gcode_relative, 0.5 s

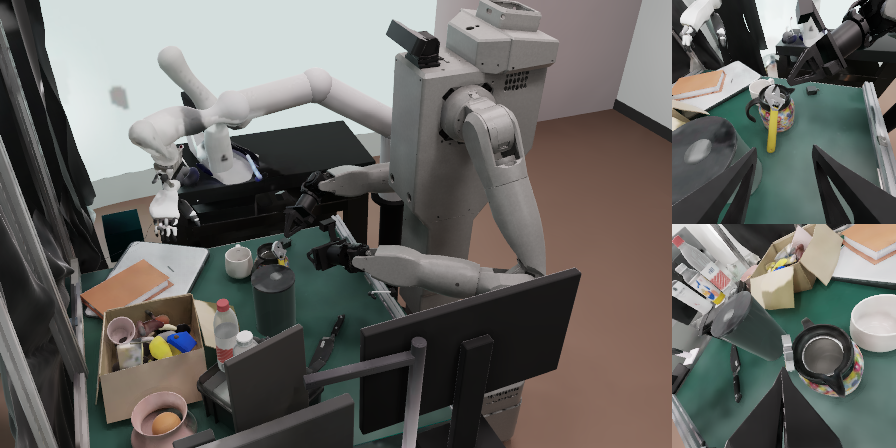R 458 -145 188, 70 55 -45, 32 -81 -49, 0. L 415 34 230, 32 -85 -43, -95 -32 -7, 56. Camera 873 1507 1388, -27 -78 -56, -94 33 0

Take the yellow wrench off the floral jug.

T1 G91 G1 X13.8 Y4.8 Z-10.4 A-0.3 B-0.9 C-0.3 S32.0
T2 G91 G1 X0.0 Y0.0 Z0.0 A0.0 B0.0 C0.0 S55.4
